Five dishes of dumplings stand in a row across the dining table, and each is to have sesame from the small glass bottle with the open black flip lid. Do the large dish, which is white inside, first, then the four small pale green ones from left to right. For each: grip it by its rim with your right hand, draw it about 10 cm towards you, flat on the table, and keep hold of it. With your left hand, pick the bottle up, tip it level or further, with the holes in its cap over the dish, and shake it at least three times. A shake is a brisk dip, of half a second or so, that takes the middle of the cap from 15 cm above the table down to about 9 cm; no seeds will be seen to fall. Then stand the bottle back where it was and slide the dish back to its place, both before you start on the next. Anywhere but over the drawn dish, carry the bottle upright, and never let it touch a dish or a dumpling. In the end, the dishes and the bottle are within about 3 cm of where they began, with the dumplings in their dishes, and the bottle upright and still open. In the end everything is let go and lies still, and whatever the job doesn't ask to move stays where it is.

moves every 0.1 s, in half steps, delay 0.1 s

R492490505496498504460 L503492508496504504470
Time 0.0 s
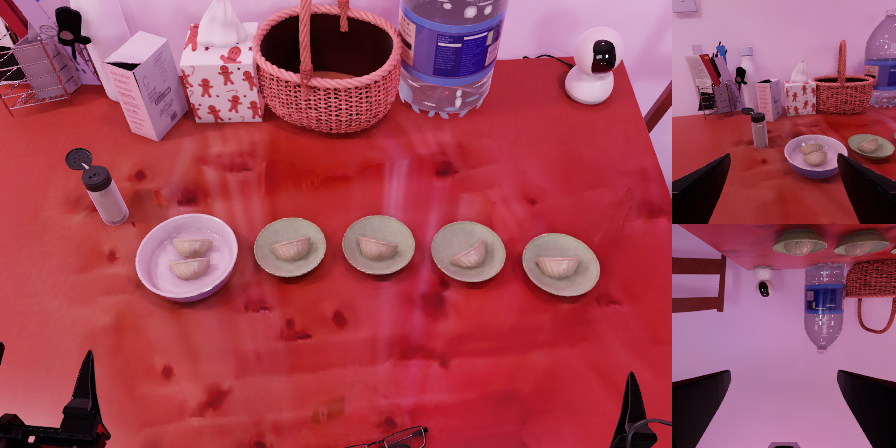C553 R577636304505506600400497505088 L426636312508507599400495509088

R487480509493496510460 L507484516492508506470
R469454522486492525460 L516454537485520515482
R454436533480488535467 L524434555479530521500
R433418550473486546479 L522434591477540521500
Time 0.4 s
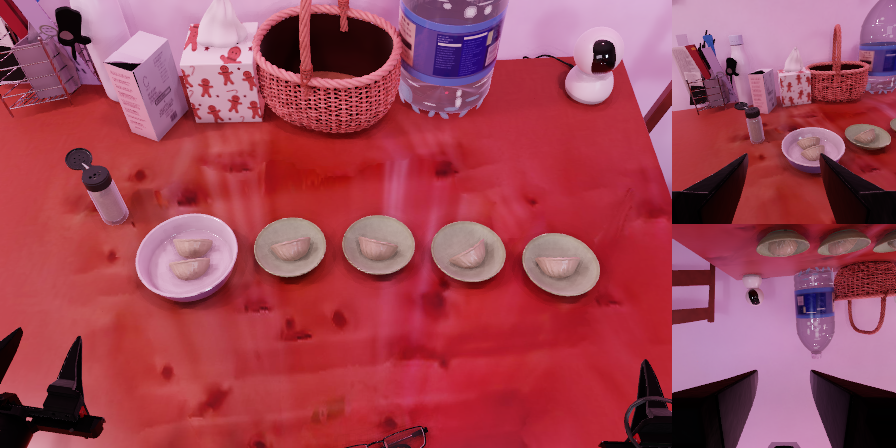C553 R572630306499514599401489500037 L427633317514518597402491516059

R420418561463484552492 L519452615473546522500
R407432576459486553500 L502482630475546516500
R399450583455488551500 L490502631481544509500
R389476585455492545500 L476536624484540501500
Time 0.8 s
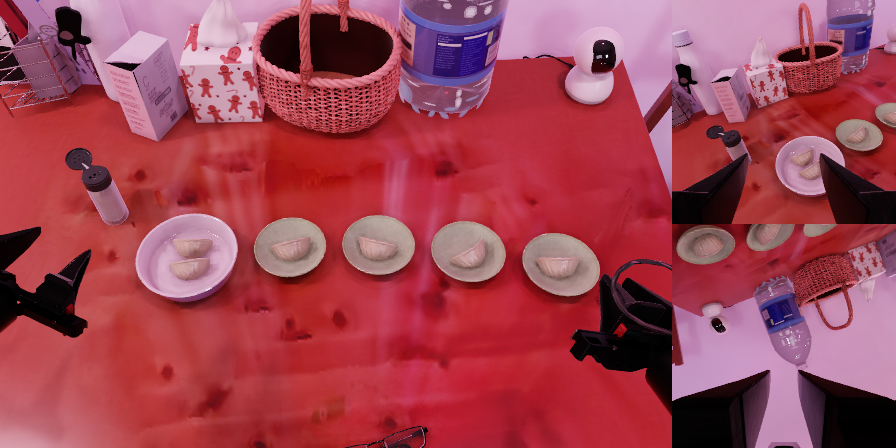C553 R553614321480535591410457496023 L427626343536539584412486545059

R385488585457494541500 L469550618488538497500
R381510582458498535500 L461568607494534492500
R379520578458500531500 L456580597497530490500
R376538568460502527500 L451592581499528486500
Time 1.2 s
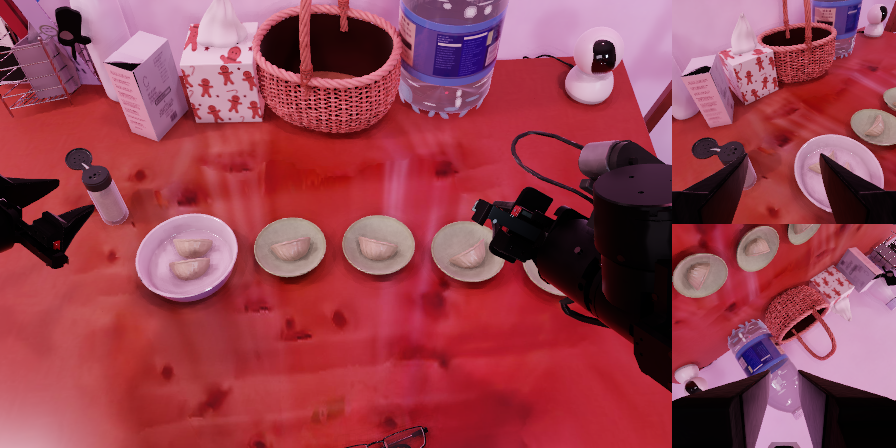C553 R533613336468550581420440506023 L420637363552544574420493560059

R376548560459502525500 L449596573501526486500
R375564548461504521500 L456588557503522486500
R376572542463504516500 L465578542501520488500
R380586530463506512500 L478552525501516490500
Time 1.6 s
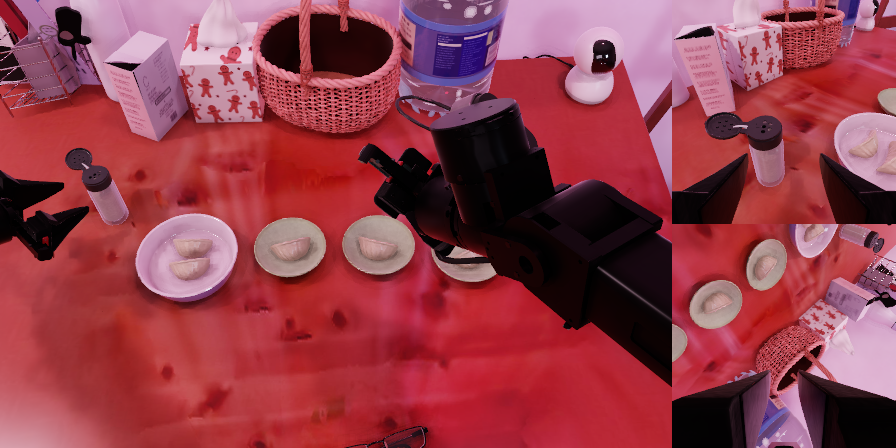C553 R506623348460564565430433523023 L408656377565539566429499570059

R383596521465508510500 L489538515501510492500
R386604507464508508500 L498520504502506494500
R390608503466510506500 L502510502500504496500
R396610497466510506500 L504504500
